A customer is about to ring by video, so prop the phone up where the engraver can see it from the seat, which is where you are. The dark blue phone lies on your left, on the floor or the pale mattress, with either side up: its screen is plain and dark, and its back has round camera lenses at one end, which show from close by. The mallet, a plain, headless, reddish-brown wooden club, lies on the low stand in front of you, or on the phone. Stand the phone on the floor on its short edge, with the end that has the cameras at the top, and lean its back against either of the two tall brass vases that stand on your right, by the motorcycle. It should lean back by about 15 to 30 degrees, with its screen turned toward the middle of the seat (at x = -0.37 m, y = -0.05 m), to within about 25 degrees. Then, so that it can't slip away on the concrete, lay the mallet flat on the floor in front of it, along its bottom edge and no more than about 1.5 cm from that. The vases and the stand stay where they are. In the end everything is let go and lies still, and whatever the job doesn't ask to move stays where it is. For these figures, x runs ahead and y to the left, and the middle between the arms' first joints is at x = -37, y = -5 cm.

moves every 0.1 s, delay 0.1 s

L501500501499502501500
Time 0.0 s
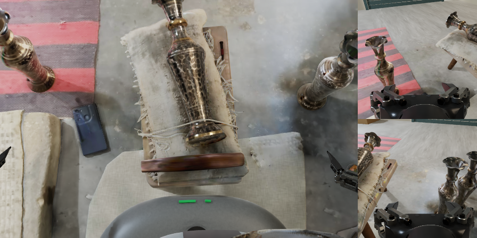C574 R595715303475555580595501530097e585681155 L400716304534557575592498461097e429694178

L503500501497504501500
L506501503494509502500e461475495
L507503504492513504500e447465497
L510511508492514507500
L513516512494514509500
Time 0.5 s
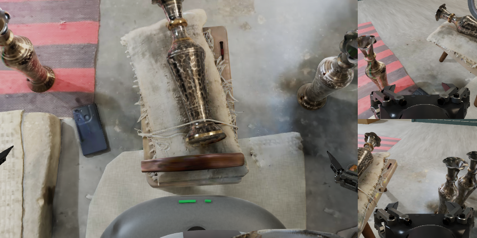C574 R595715303475555580595501530097e585681155 L402716306541564565585498448097e415686179

L516522516496514511500e463476514
L516525519497513511500e465476515
L513521510497509507500
L512519512498508508500
L513523517498510511500
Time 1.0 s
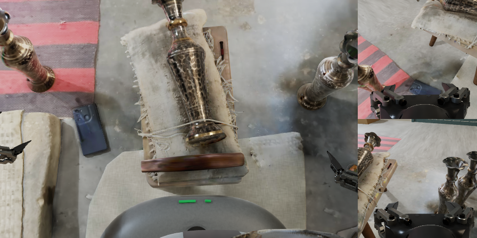C574 R595715303475555580595501530097e585681155 L409727314541576551572508431097e400677186

L513517514499509508500
L512519513499508508500
L513524517498510511500
L513518514499509508500
L512519514499508508500
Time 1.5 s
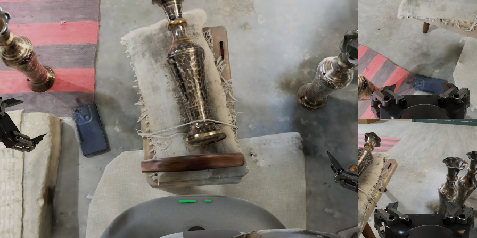C574 R595715303475555580595501530097e585681155 L416737322535583543557518419097e391674198

L513525516498510511500
L512518514498509509500
L511519513498508509500
L513524517498510511500
L512519513499508508500
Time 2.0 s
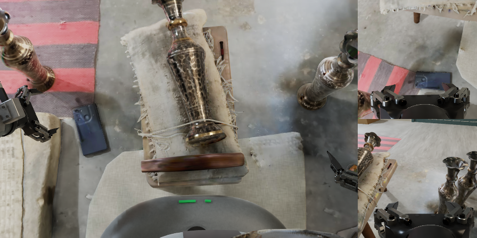C574 R595715303475555580595501530097e585681155 L422748329526590535539524411097e386672213

L511519514499508508500
L513523517498510511500
L512518514498508508500
L513519514498508508500
L513524517498510511500
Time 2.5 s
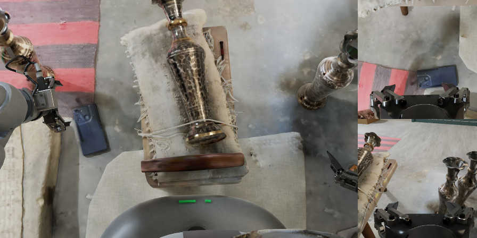C574 R595715303475555580595501530097e585681155 L428758337515594529520526406097e387675229

L514519513499508507500
L512519514498508508500
L512523518498510511500
L514519514499508507500e519516522
L511520512498508508500e520514521
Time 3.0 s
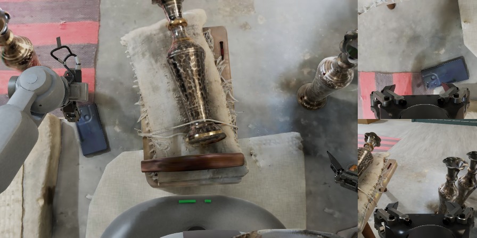C574 R595715303475555580595501530097e585681155 L435768345503597526499526403097e395683244

L512523517498510511500
L513519514498508508500
L509521511497509508500
L509524515498513510500
L507523507496515508500
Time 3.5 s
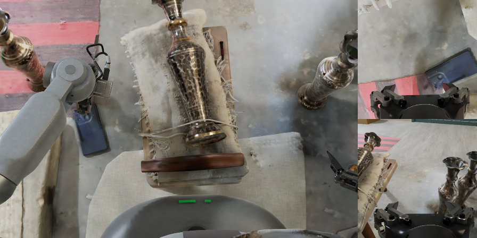C574 R595715303475555580595501530097e585681155 L440779353491597523477521405097e404688255

L498519498495516505500
L490514494495517503500
L489512491495518501500
L488511490494517501500
L488511490494517501500
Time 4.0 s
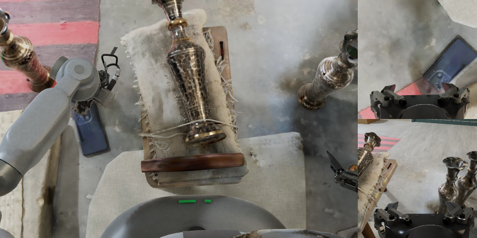C574 R595715303475555580595501530097e585681155 L439787351492598517447510416097e405686260

L490511490495518500500
L487511489495518501500
L488511490494518501500
L489511490494517501500
L487511490495517501500
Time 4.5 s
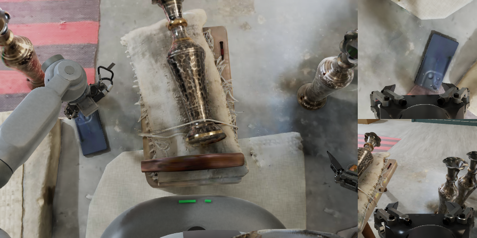C574 R595715303475555580595501530097e585681155 L435793345497600509421503439097e403683261

L488512489494518501500
L488514490494517501500
L490515492495515500500
L492519493497510500500e503493513
L494519497498505501500e504493514
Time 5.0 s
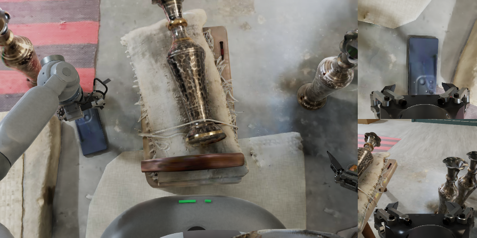C574 R595715303475555580595501530097e585681155 L430800340498600500406498465097e403681265

L494516497499503502500
L497513498499502501500
L498510498
L499508500e502494510
L499506501e501491511
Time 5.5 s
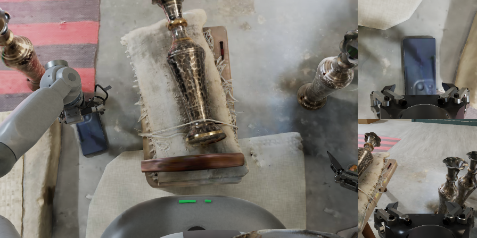C574 R595715303475555580595501530097e585681155 L429806339497600499405497470097e406680269

L497505501
L498506499
L500506500
L499506500e502495508
L500505499e501493509
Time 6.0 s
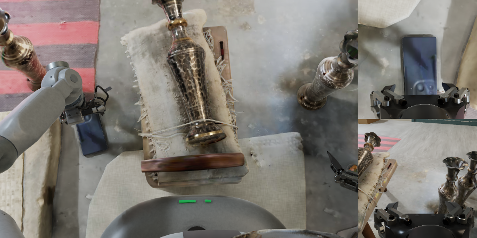C574 R595715303475555580595501530097e585681155 L429809339497600499405497470097e407679272

L498501501
hold
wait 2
L501501499
L500502498
L500504496
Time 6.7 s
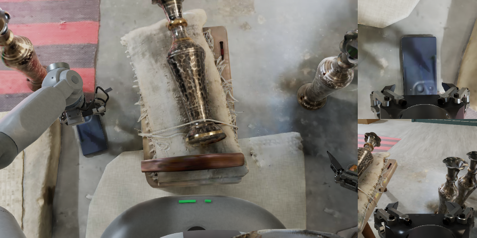C574 R595715303475555580595501530097e585681155 L429810339497600499405496470097e407677274

L500505495
L500505494e499494504
L500503496e499492506
L498502497
L498503497
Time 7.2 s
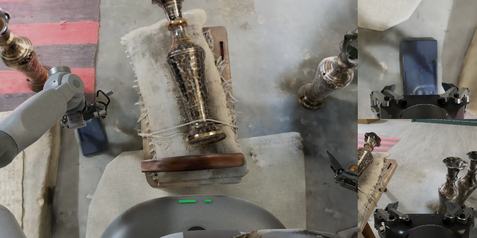C574 R595715303475555580595501530097e585681155 L429812337497600499405497470097e407676275

L500504495
L499503495500499499500
L499503495
L498504496e500495505
L501504495e501495506
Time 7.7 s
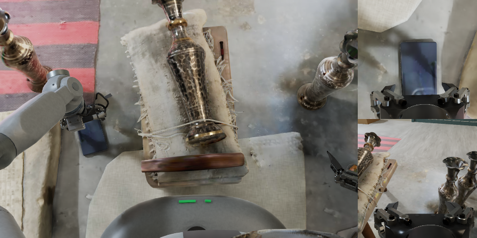C574 R595715303475555580595501530097e585681155 L429813336498600499405498469097e406676275

L498502497
L500503497
L500504498
L500505496
L500504497
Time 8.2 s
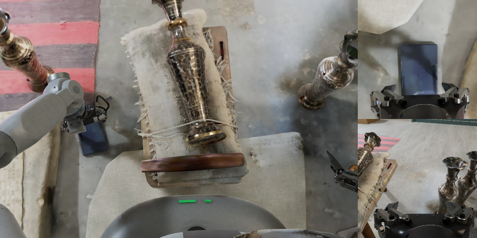C574 R595715303475555580595501530097e585681155 L429815335498600499405498469097e407675276

L500504497e503498505
L500505497e503497506
L499505498
L499504499
L500504499
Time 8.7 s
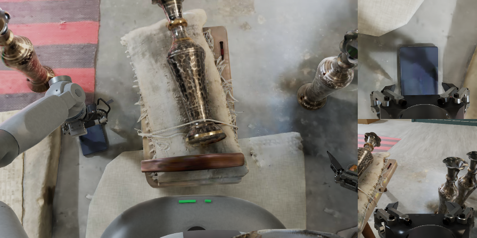C574 R595715303475555580595501530097e585681155 L430817333498600499405498469097e408675277

L499503498
L499502498
hold
hold
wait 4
L500500500500500500467
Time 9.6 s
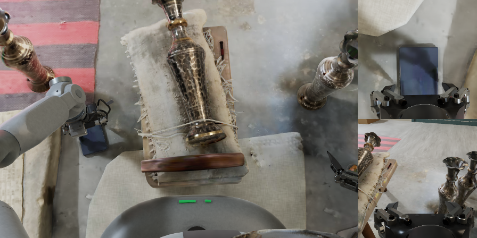C574 R595715303475555580595501530097e585681155 L430818333498600499405498469097e408675277

L500500500500500500467
L500500500500500500477
L500500500500500500484
L500500500500500500484
L500500500500500500484
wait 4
R498499503501498501500 L500495500
R496497506502496502500 L500489500
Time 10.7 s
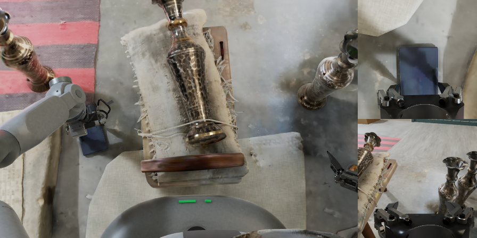C574 R595715303474555580595501531097e586681156 L430818333498600499405497469080e407674277

R492494512504491504500e534496508 L501476502
R488492517505487506500e545496514 L503466505501501499490
R489496518504486505500 L508462510504504497490
R489494519505487505500 L511463511505506495490
R492495514504490504500 L510470509505505495490
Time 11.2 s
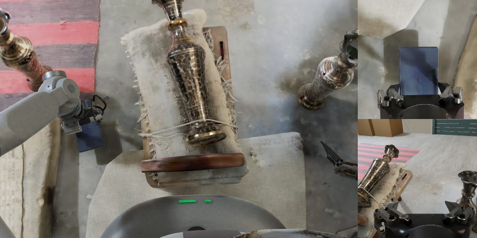C574 R589711311454545577587506548097e600682162 L429805334499600501404499472080e399667275

R492496513503490504500e529500519 L511471511506506495490
R490494515504489505500e532500523 L512468513507509494490
R491496515504489504500 L512467515507509493490
R488493514503489505500 L511468515507508493490
R485489514504489506500 L512467515508508494490
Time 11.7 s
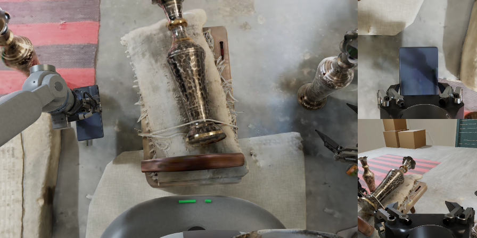C574 R582706318437534569576509565097e613684174 L434790340510599512402512486080e391658270

R485489513504490505500 L511468515508508494490
R476482513504488507500 L514462517509510492490e488479492
R467472514504486509500 L513455519510512491490e487477491
R462468515505485510500 L513452522512512491490
R460468514505485510500 L514453520511512491490
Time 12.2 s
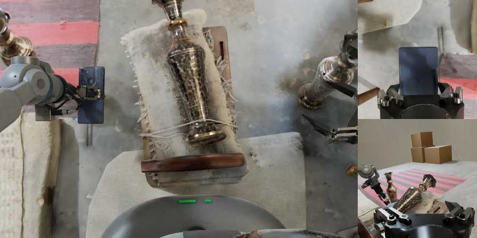C574 R569695325419519555558512581097e621688191 L440772348526593524404525508080e385649265

R463472513504486509500 L516453519511513491490
R467475511503487508500 L515451522512512491490
R480485507502492505500 L516458515510511492490
R490494504500496503500 L518463510508511494490
R495497502 L517471506506509495490
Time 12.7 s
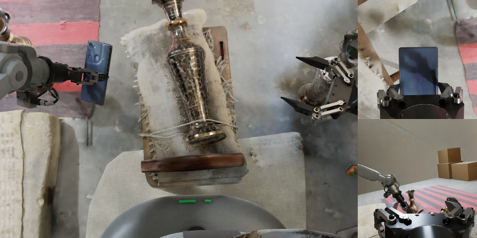C574 R553682330408504538538513591097e624693209 L447750356546583532413535535080e381643261

R497498501 L520473503505510496490
L523473499505512496490
L525473499505511496490
Re505495500 L525474498505510496490
Re506495500 L528472497505512496490
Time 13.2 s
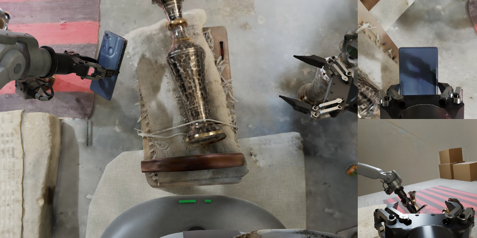C574 R552681331407503537537514592097e624693210 L458738355558577529424537554080e381640261

L526473497504512496490
L526473498505511496490
L526473498505511496490
L527473497505511496490
L526472498505512496490
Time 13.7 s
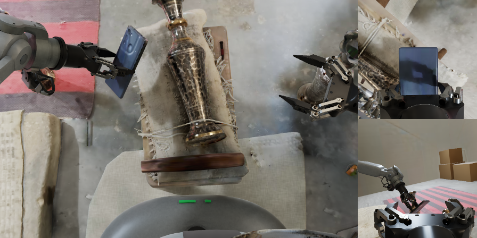C574 R552681331407503537537514592097e626692210 L471727353568571520440537571080e382639264

L527472496505513496490
L525473499505511497490
L524473498505511497490
L526472497505512496490
L525473498505511496490
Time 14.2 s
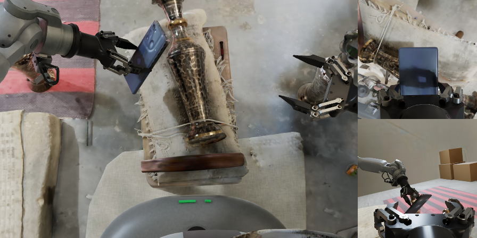C574 R552681331407503537537514592097e626692210 L484715350575566510460534585080e385637269

Re504496500 L525475498505511496490
Re505496500 L527475496505512496490
L526477497504511496490
L527481495504511495490
L530485493504511495490
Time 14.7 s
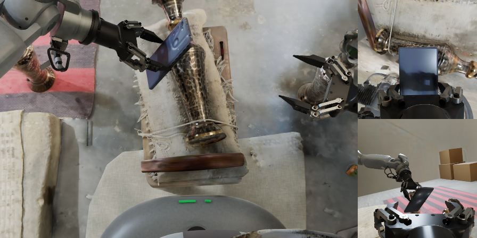C574 R552681331407503537537514592097e627691210 L497704347580560497481529594080e390636277

L529488492504510496490
L529489491504511496490
L531490490504512495490
L531491490503511495490
L530493490503511496490
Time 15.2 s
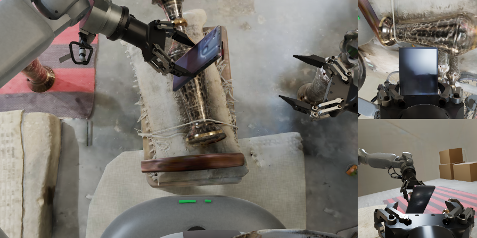C574 R552681331407503537537514592097e627691210 L513700342583554484503524597080e398638286

L531493490504512495490
L531492490503511495490e521510516
L525494492502508496490e518509513
L521494494502507497490
L513495497502505498490
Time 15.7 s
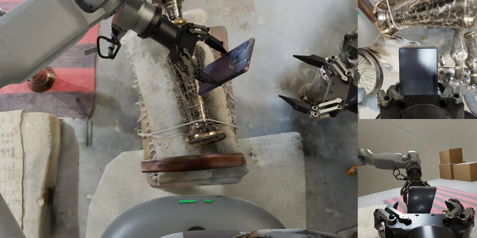C574 R552681331407503537537514592097e627691210 L527698336582549470523518595080e407641294

L511495498502504498490
L510495499502503498490
L511495497501503498490
L507495499
L506496500501502499490
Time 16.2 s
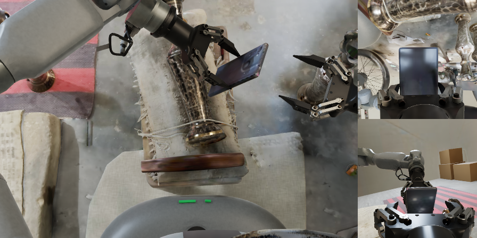C574 R552681331407503537537514592097e627691210 L533697334581548466530516594080e412642297

L506496499
L507496499501502498490
L506495499
L504496500
L504497500501501499490
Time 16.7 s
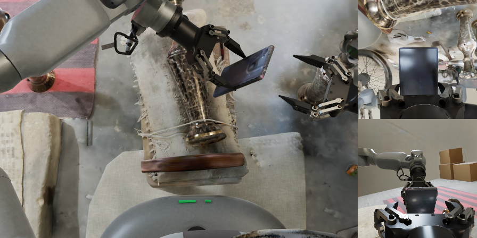C574 R552681331407503537537514592097e627691210 L535696333580547464533514593080e414642299

L505497499501502499490
L504496500
L502497501
L501497501
L501496501
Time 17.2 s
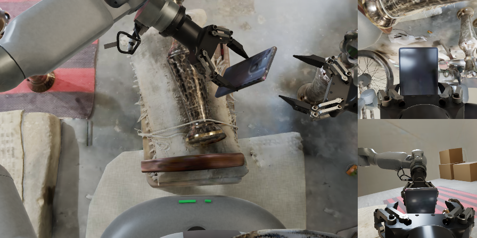C574 R552681331407503537537514592097e627691210 L536696333580547463535514593080e415642299

L501496501
L501496501
L501497501
L501497501
L501497501
L501497501
L501497501
L500498501
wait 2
R494500503
R487500507
R481499508
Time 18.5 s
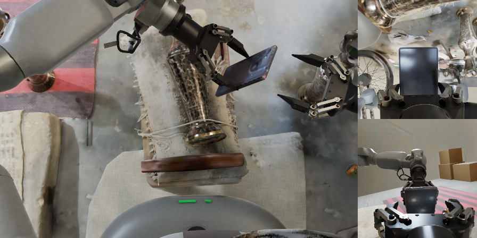C574 R550681332407503538538514592097e626691211 L536696333580547463535513593080e415642299

R480500508
R482500507501499501500
R486499506
R490500505
R494501504
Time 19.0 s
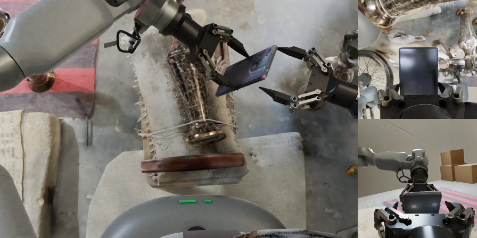C574 R542681335407502537537513592097e624694216 L536695333580547463535513593080e415642299

R494501503
R494500503
R494500503
R494500503
R494500503
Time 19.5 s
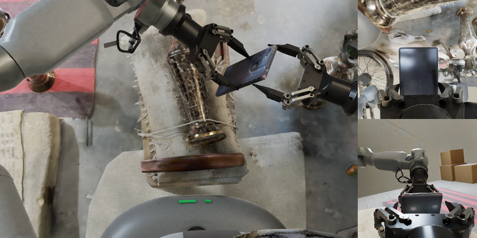C574 R539681336407502537537513592097e623695217 L536695333580547463535513593080e415642299

R495500503
R497500501500500500467
R499500501500500500467
R499500500500500499476
R500501501500500499484
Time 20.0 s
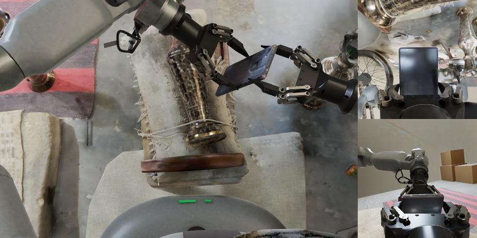C574 R538681337407502537537513592080e622696218 L536695333580547463535513593080e415642299

R500501501500500500484
R500501501500500500484
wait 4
L501500499500500500514
L501500499500500500514
L500500499500500500511
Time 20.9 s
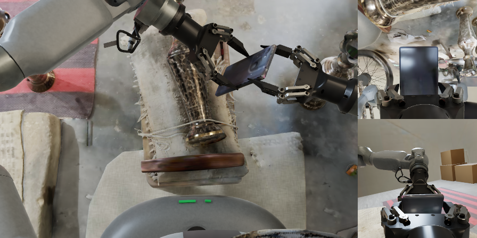C574 R538681337407502537537513592080e622696219 L537695333580547463535513593086e415642299

R500498500
R500498500 L499502501
R500498500 L499502501
L499502501
L499502501
L499502501
L499502501
L499502501
L499502501
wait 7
R502500499 L496498501
R503500499 L493496503
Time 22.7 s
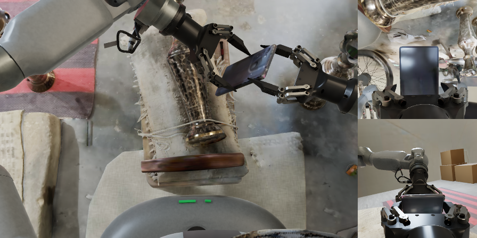C574 R538681337407502537537513592080e622696218 L536695333580547463535513593093e415642299

R505501497 L485490509
R507501496 L479486512
R510502496498502501490 L474484517500498500500
R512504496497504502490 L472485517500496500500
R509504497498503501490 L479489513500496499500
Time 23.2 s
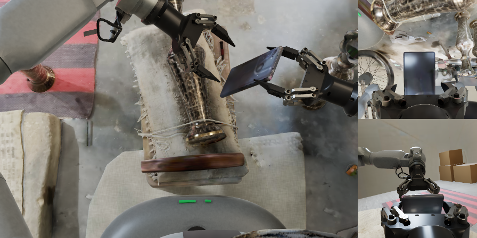C574 R541681336408502539538515591080e623695216 L526691338580547464534514593093e411639297

R510504498496505503490 L478492512500495499500
R514505498494507505490 L473492513500493500500e481490487
R515508496494508505490 L468491516501491500500e478489485
R515507497494508505490 L470491515501492500500
R515507496493508505490e496496475 L470493513500492500500
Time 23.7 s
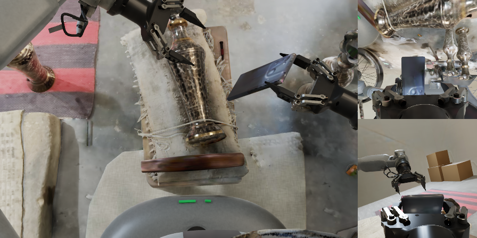C574 R548684335413499549547526584080e620695206 L512687345584547474522513597093e402636291

R516507497493509505490e497494475 L470493515500491499500
R509505497496505503490 L482494509500494499500
R510505496496506504490 L482494509500495500500
R516507496493509505490 L475492512500493500500
R515508496493508505490e496494478 L473492514501492499500
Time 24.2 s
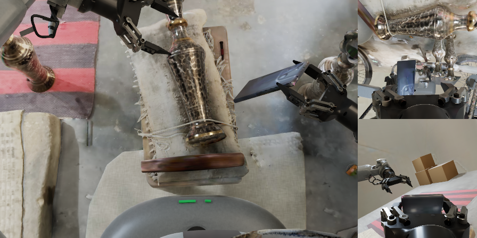C574 R555687334420498561555539574080e617694195 L499685351587547485509514599093e395634284

R517506496493510506490e496492477 L482494510501494499500
R521510495490512507490 L488495506500496500500
R523513494489512508490 L494496503
R524512495490512507490 L499496501
R525518496488511504490e504483480 L501497500
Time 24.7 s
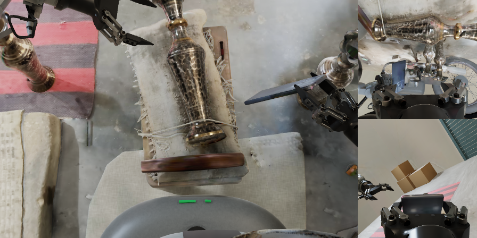C574 R567693332434501576562557553080e612692183 L490684355588547493501514599093e391633279

R525522496486508501490e518476485 L501497500
R514516497491503498490 L501497501
R515516498492502498490 L501497501
R520524498488503498490e525477500 L501498500
R521523499489503497490e531472501
